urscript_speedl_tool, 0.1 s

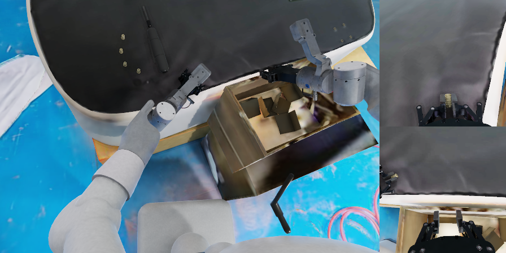R 351 580 420, -29 75 59, 88 -3 47, 28. L 150 713 461, 50 33 80, 79 20 -57, 10. Camera 1486, 16 92 35, 99 -17 0

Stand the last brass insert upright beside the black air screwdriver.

speedl(in_tool([0.000, 0.000, 0.000, 0.00, 0.00, 0.00]), a=5) # right
rq_move(151) # right
speedl(in_tool([0.095, -0.001, -0.054, 0.06, -0.07, 0.01]), a=5) # left
rq_move(255) # left
